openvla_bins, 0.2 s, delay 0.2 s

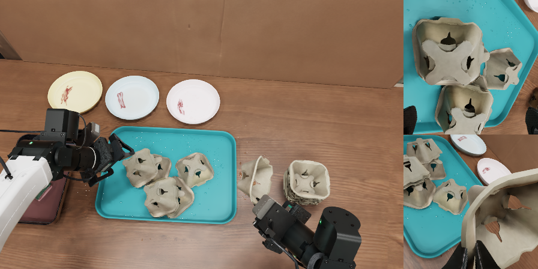R 125 150 629, -51 -42 76, 62 -79 -2, 8. L -212 71 754, 51 13 85, 72 -60 -33, 86. Camera 847, 2 -47 -88

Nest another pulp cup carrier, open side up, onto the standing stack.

138 126 130 124 144 123 0 127 130 132 125 126 129 233
